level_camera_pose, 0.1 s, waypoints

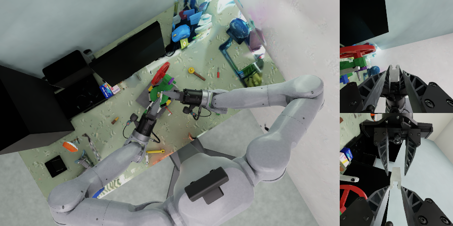R -21 873 122, -98 -17 13, 14 -96 -24, 21. L -38 877 91, 46 -15 88, 14 -96 -23, 34. Camera 1154, 0 100 4, 100 0 0
R495718281402483513514404476021 L490719273546485588514404477034

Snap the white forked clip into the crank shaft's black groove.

R495718281402483513514404476000 L490719273545485588514404476000
